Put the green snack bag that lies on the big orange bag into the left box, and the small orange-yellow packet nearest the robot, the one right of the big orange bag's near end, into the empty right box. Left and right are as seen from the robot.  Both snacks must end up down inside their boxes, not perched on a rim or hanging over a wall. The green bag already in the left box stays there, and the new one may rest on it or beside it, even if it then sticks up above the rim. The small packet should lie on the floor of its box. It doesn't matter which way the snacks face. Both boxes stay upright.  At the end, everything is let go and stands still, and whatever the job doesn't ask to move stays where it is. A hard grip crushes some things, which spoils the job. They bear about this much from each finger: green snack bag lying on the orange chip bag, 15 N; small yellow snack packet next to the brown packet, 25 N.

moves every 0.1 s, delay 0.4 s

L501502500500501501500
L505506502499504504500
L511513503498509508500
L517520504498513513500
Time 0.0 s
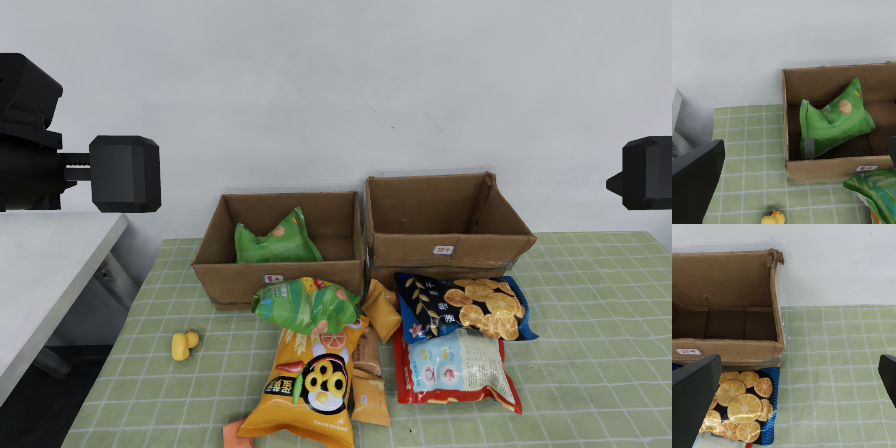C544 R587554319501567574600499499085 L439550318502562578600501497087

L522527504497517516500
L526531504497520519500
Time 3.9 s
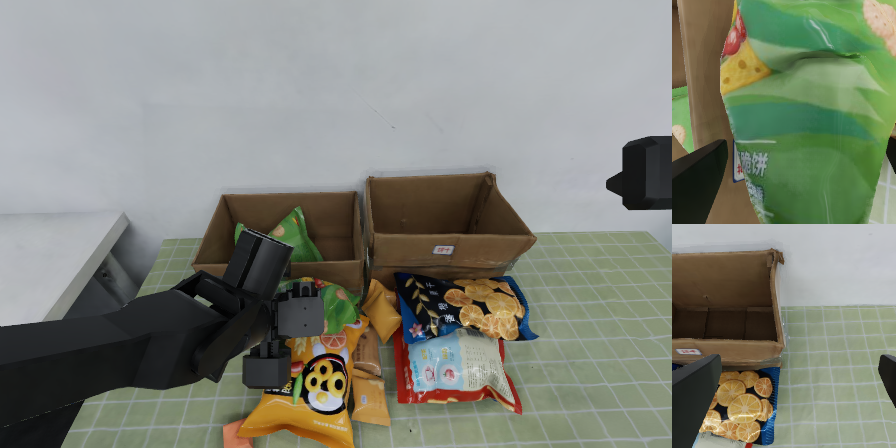C544 R587554319501567574600499499085 L478612317514578561502562421079

L500500500500500500495
L500501500500500500495
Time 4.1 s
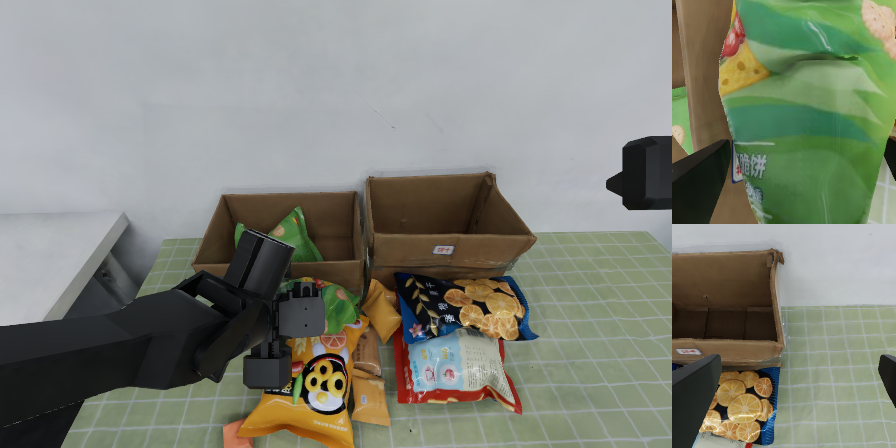C544 R587554319501567574600499499085 L477612317513578561502561421073

L499501500500500500495
L499501501500500500495
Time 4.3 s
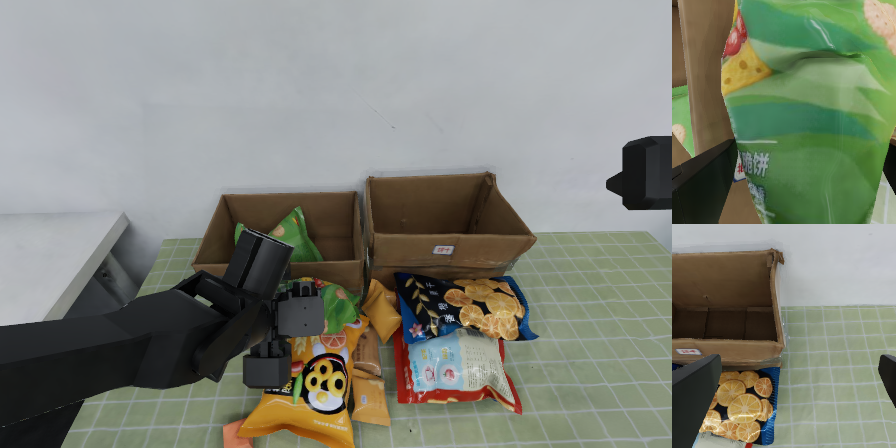C544 R587554319501567574600499499085 L478612317513578561502561421073

L500500501500500500495
L501500500500500500495
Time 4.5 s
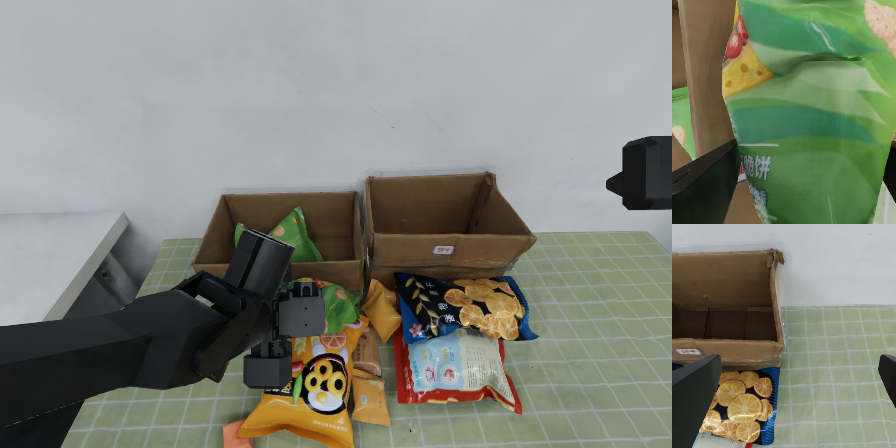C544 R587554319501567574600499499085 L478612317513578561502561421068

L500500500500500500495
L500500501500500500495
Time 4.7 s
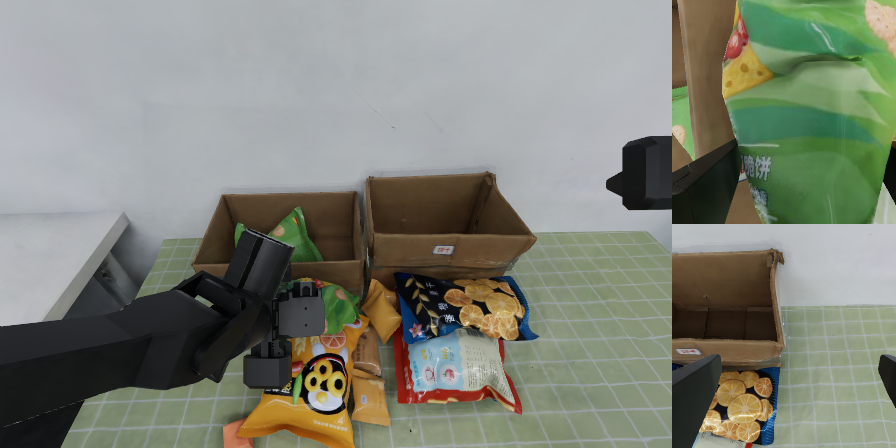C544 R587554319501567574600499499085 L477612318513578561502562421065

L500495499500500500508
L500489497
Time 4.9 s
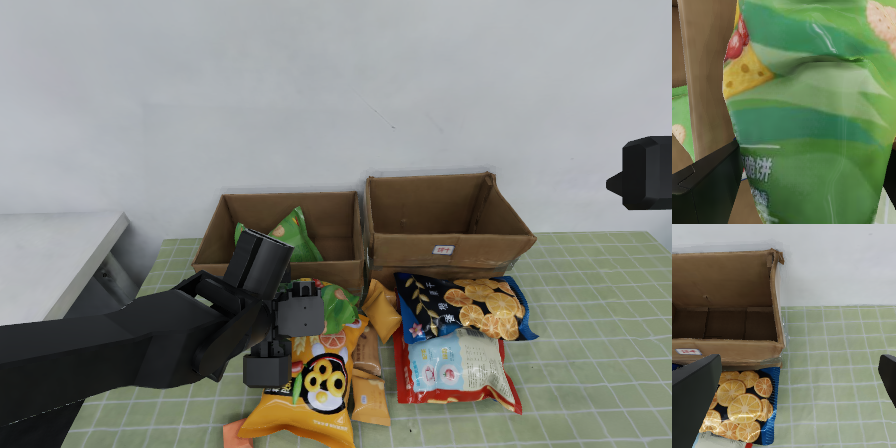C544 R587554319501567574600499499085 L477612318513578561502562421064

L500485497499500500500
L500484497
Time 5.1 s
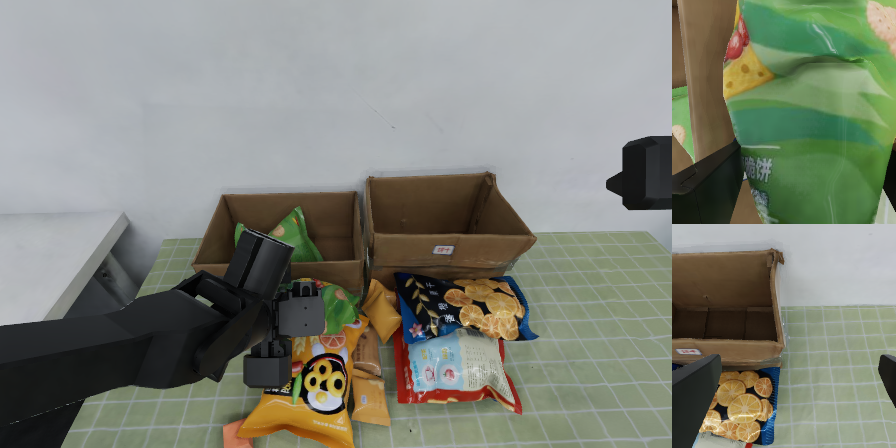C544 R587554319501567574600499499085 L477612318513578561502561421063

L500485497
L500485497499500499500
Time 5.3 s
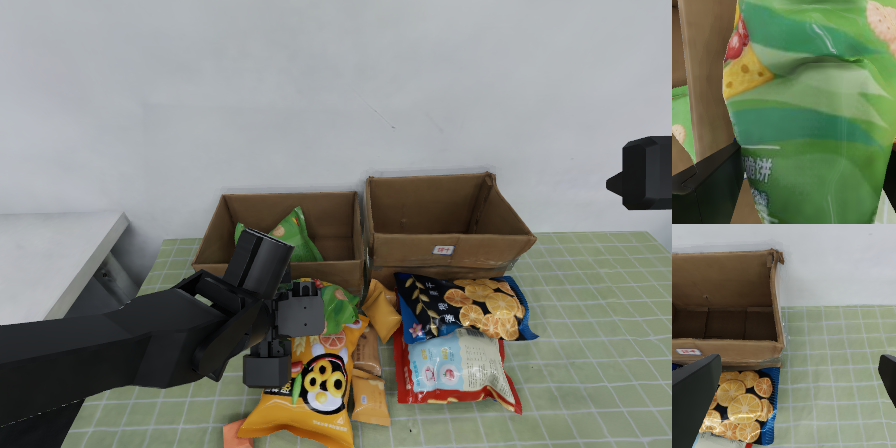C544 R587554319501567574600499499085 L477611317513578561502561421063

L500484498
L501486498
